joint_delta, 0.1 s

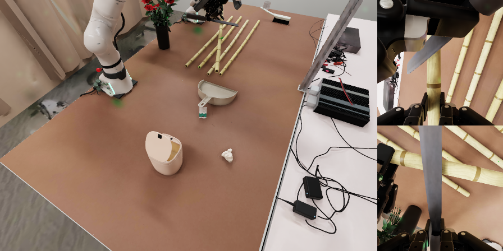R joints 36 36 18 -67 9 78 18, 333 -12 280, -49 -12 -86, 53 -83 -19, 17. L joints -40 1 -26 -132 61 126 -32, 367 99 237, 70 14 -70, -66 -23 -71, 21. Camera 817 -1084 770, -32 52 -79, 87 49 -3

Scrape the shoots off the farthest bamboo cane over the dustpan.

R496502504504498494500484 L500500500500500500500480
